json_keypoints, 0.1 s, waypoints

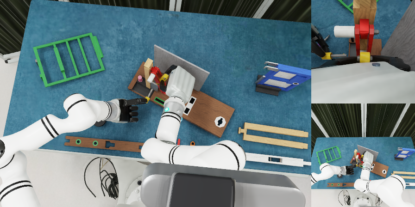R 487 19 191, 27 61 -75, 92 -38 2, 11, tips -9 85 130, -8 121 136, -15 90 84, -33 89 79, -52 94 76. L 416 68 139, 40 -90 -14, 5 18 -98, 14, tips -7 74 133, -5 113 140, 6 84 87, 23 85 82, 42 91 79. Camera 202 15 1118, 21 2 -98, 10 -99 0
{"right": {"points": [454.6, -54.1, 281.0, 472.1, 24.7, 190.8, 501.0, 12.7, 191.4], "thumb": [-9.2, 84.8, 129.6], "index": [-7.5, 120.9, 136.0], "middle": [-14.6, 89.6, 84.0], "ring": [-32.6, 89.0, 79.3], "little": [-51.7, 94.3, 76.5]}, "left": {"points": [367.7, 176.3, 156.8, 416.9, 71.0, 122.8, 415.1, 64.8, 156.1], "thumb": [-7.2, 74.2, 133.1], "index": [-5.0, 112.9, 139.7], "middle": [5.5, 83.8, 86.6], "ring": [23.4, 85.1, 81.9], "little": [41.8, 91.1, 78.9]}}

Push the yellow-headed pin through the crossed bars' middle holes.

{"right": {"points": [454.8, -53.9, 281.3, 477.6, 22.7, 191.2, 496.0, 15.1, 191.6], "thumb": [-9.2, 84.0, 129.8], "index": [-7.5, 120.5, 135.9], "middle": [-14.6, 89.6, 84.1]}, "left": {"points": [375.2, 166.8, 155.0, 421.9, 58.1, 132.6, 420.7, 55.4, 152.4], "thumb": [-7.2, 73.8, 133.2], "index": [-5.0, 112.8, 139.6]}}
